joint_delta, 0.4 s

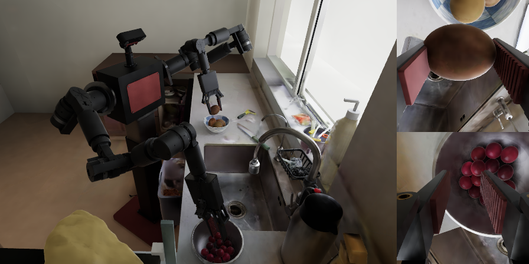R joints -33 58 112 -65 18 110 87, 732 -422 129, 34 -2 -94, -94 0 -34, 31. L joints -39 49 -2 -120 -110 89 103, 350 194 168, 28 3 -96, 47 86 17, 55. Camera 929 -826 824, -46 68 -57, 83 56 0

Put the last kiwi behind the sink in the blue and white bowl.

R500500500500500500500502 L662356546621341539613496
